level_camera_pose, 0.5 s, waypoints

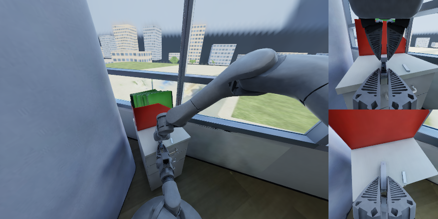R -25 576 477, -9 88 46, 98 0 18, 23. L -20 624 446, -18 20 96, 98 0 18, 26. Base. Camera 637, 0 54 84, 100 -1 0
R494644369491588546598500518023 L495656362482520596598500518026 B500500500

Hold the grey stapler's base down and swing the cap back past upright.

R493636374491588546598500519018 L495656362482521596598500518015
